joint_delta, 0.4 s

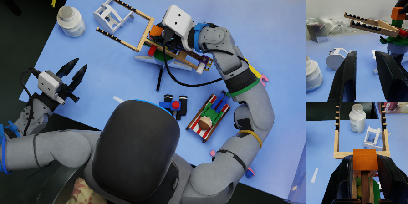R joints -78 -29 44 13 47 40 46, 318 86 216, 4 87 -50, 100 -4 1, 27. L joints 74 72 12 -27 -52 -56 -1, 178 237 191, 96 -28 -2, -28 -96 0, 23. Camera -14 -32 1008, 20 8 -98, 36 -93 0

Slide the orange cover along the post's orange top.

R503494498498505502503473 L500500500500500500500499
